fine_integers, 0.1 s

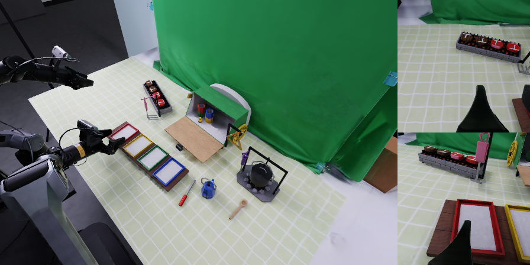R 246 159 78, 93 17 -33, 20 -98 8, 74. L 275 353 221, 81 3 -58, 3 -100 0, 45. Camera 125 -444 698, 45 48 -75, 74 -68 0
24602,15877,7752,-24948,-3284,-17885,7427,27485,35306,22092,-27755,-421,-14328,4464

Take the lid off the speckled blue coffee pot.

25138,13226,8118,-24516,-4843,-18348,6920,27471,35293,22068,-27757,-409,-14304,4434
